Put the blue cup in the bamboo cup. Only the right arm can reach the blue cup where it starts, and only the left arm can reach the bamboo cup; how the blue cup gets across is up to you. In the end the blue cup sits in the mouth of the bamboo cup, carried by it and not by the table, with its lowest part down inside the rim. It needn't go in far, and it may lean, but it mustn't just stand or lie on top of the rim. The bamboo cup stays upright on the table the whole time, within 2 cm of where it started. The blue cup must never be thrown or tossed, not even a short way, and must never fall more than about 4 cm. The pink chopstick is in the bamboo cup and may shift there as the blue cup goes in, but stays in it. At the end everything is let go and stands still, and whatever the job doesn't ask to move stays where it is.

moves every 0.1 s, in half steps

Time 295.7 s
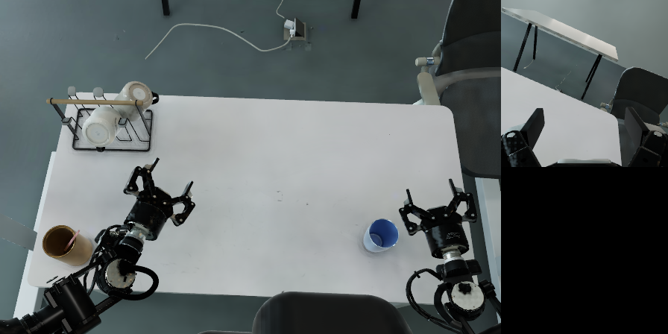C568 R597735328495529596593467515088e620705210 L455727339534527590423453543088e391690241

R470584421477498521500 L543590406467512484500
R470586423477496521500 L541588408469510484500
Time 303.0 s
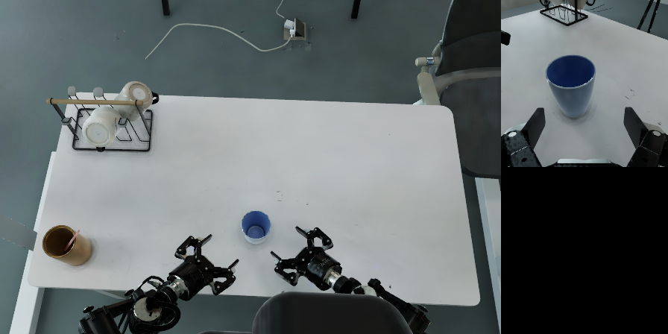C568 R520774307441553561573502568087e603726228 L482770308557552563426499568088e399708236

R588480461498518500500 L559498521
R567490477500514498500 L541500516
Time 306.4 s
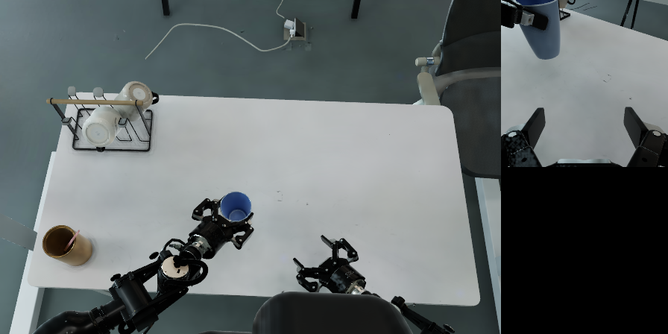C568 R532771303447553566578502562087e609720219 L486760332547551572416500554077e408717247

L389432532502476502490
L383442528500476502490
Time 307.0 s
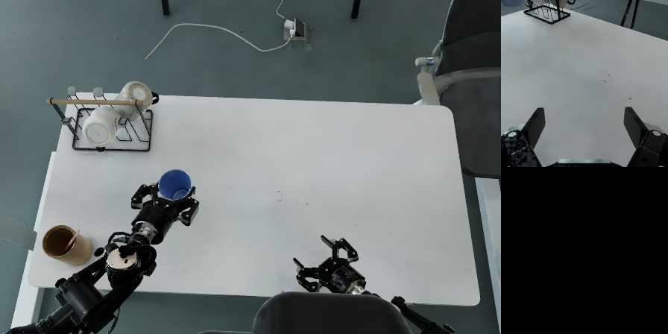C568 R532771303447553566578502562087e609720219 L449743340525551583404500529077e395701238

L370464511500474502490e470444461
L370474501498476502490
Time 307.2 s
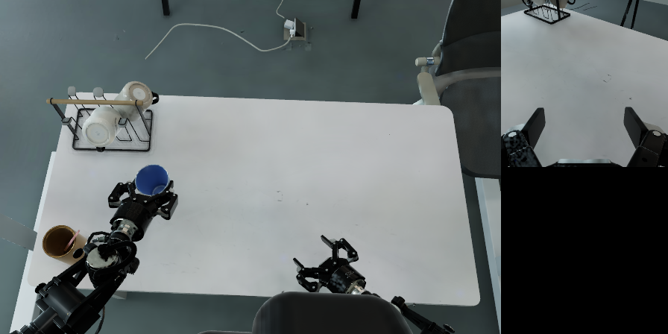C568 R532771303447553566578502562087e609720219 L436740341518550585402501520077e392695235

L368476499498476504490
L365480493500474504490
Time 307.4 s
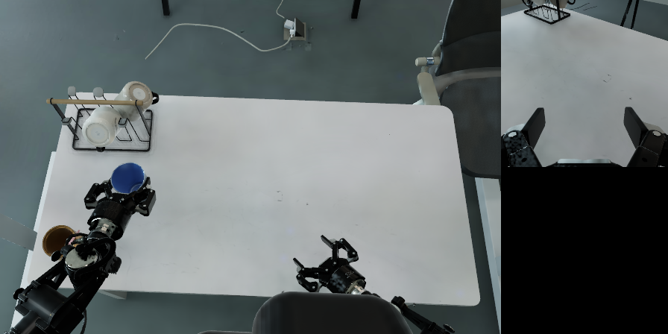C568 R532771303447553566578502562087e609720219 L422737341510550586401500511077e389688231

L367486485500474504490
L366498473496474504490
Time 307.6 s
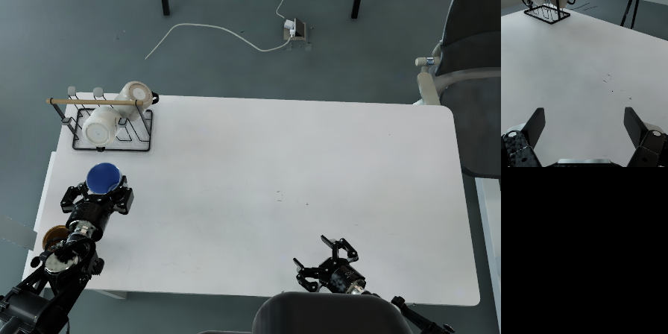C568 R532771303447553566578502562087e609720219 L409735339501550587400500501077e388681228

L368502465496474502490
L373512448496476502490
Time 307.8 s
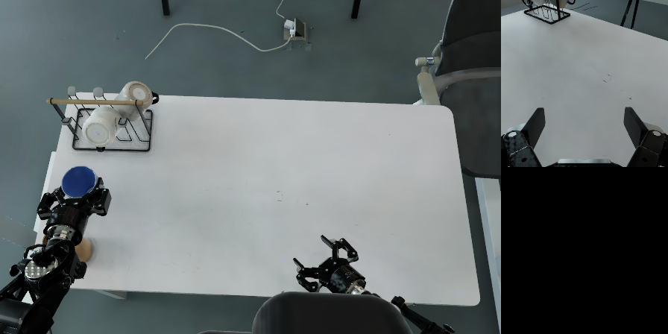C568 R532771303447553566578502562087e609720219 L395733336493549587400501492077e388674226

L379524436494476502490
L400542421492476502490
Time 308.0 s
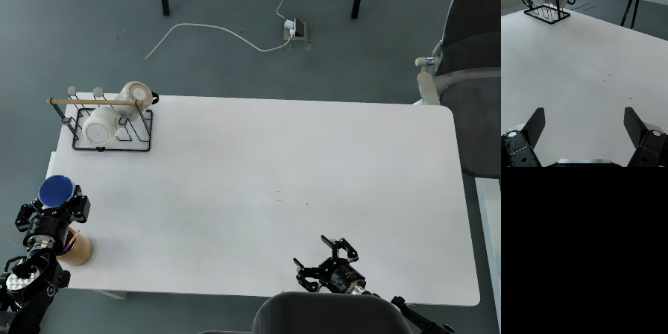C568 R532771303447553566578502562087e609720219 L386734332488549586401500486077e388670223

L418546416494478502490
L444544423496488500490
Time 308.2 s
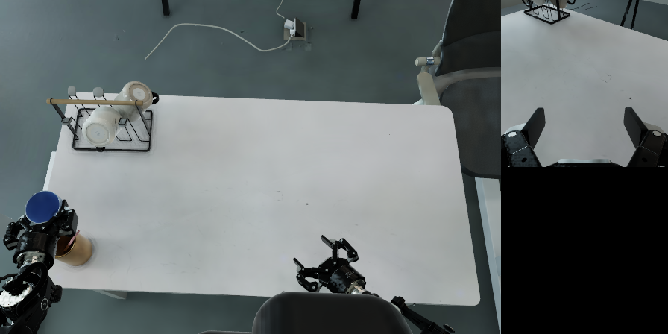C568 R532771303447553566578502562087e609720219 L377739322480551584402499478077e389670218

L463536434
L478526453
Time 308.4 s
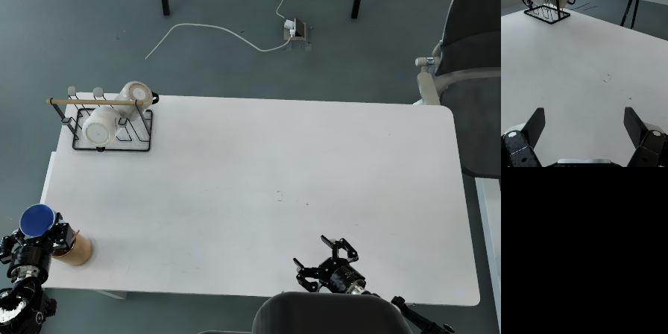C568 R532771303447553566578502562087e609720219 L374742317480551584403499477077e390670214

L484518467
L493508486
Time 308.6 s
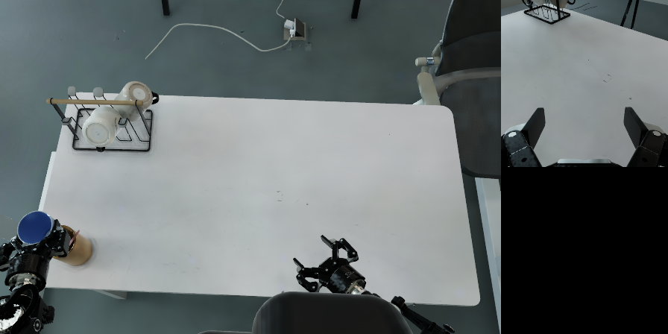C568 R532771303447553566578502562087e609720219 L372745313479551583403499477077e391671212

L498502494
L502496502
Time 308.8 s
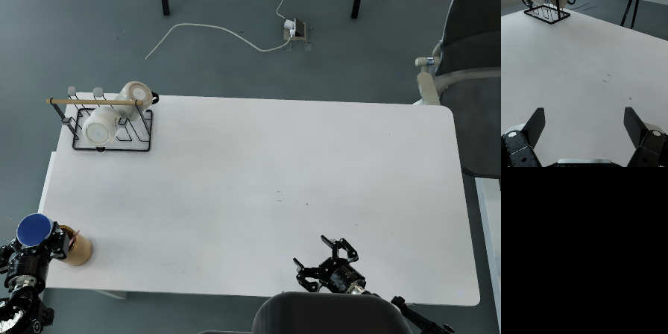C568 R532771303447553566578502562087e609720219 L372745312479552583403499476077e391671212

L502496504
L502496504
L500496504
L500496504
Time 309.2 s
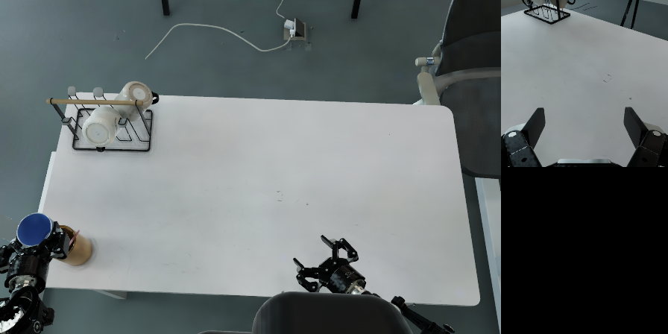C568 R532771303447553566578502562087e609720219 L372745312479551583403499476077e391671212

hold
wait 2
L500510500
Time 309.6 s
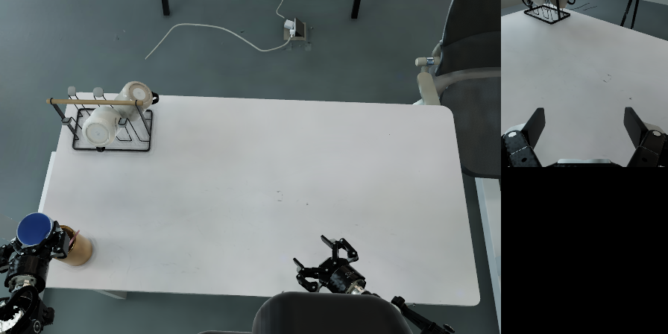C568 R532771303447553566578502562087e609720219 L372745312479551583403499477077e391671212

L500520498
L498522500
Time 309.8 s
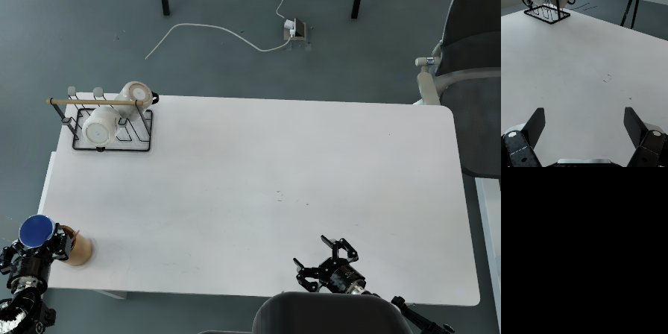C568 R532771303447553566578502562087e609720219 L372748312479552583403499477077e390673212

L498520504
L498516504
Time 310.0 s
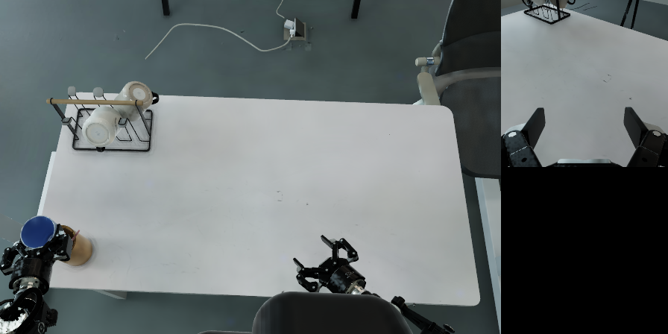C568 R532771303447553566578502562087e609720219 L372750312479551583403499477077e390675212

L500512504
L500512502
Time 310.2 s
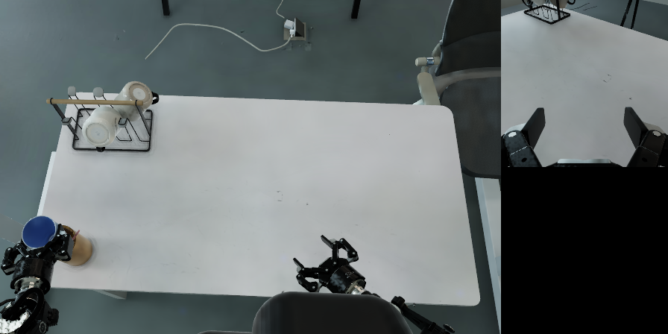C568 R532771303447553566578502562087e609720219 L372751312479551583403499477077e390676213

L500514500
L500512500
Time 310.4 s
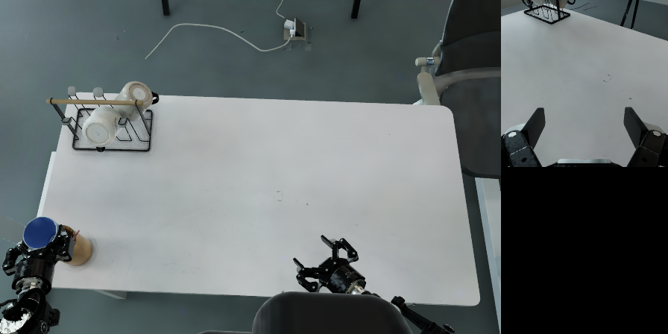C568 R532771303447553566578502562087e609720219 L372752312479551583403499477077e391678212

L500510500
L500508500
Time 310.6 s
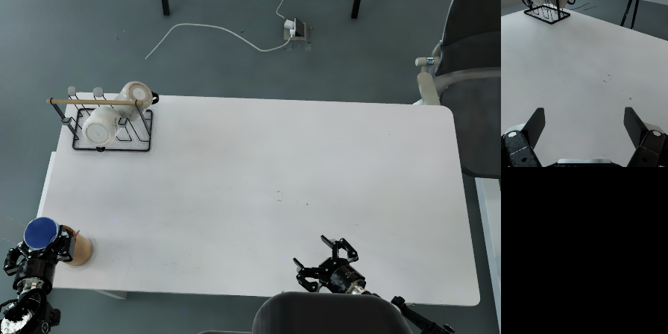C568 R532771303447553566578502562087e609720219 L372753312479551583403499477077e391679212

L500506500
hold
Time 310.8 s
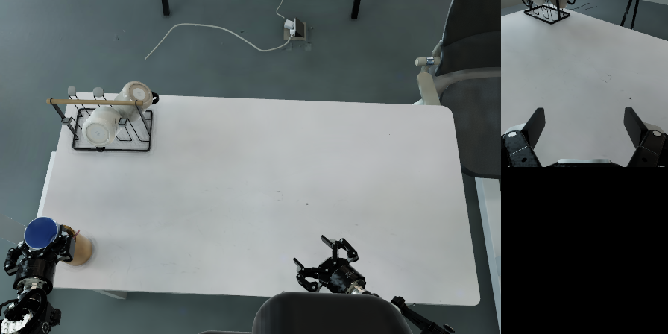C568 R532771303447553566578502562087e609720219 L372753312479551584403499476077e391679212

hold
hold
hold
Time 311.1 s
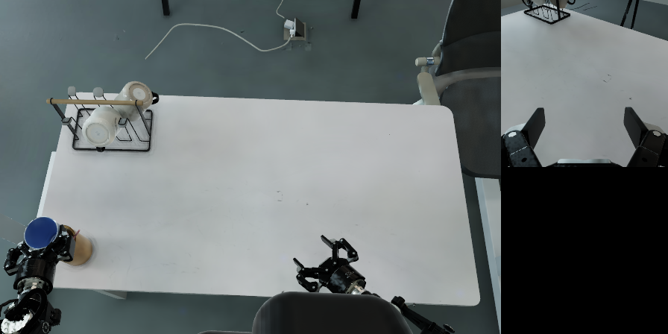C568 R532771303447553566578502562087e609720219 L372753312479551584403499476077e391679212

L500502498500500500514
L500502498500500500511
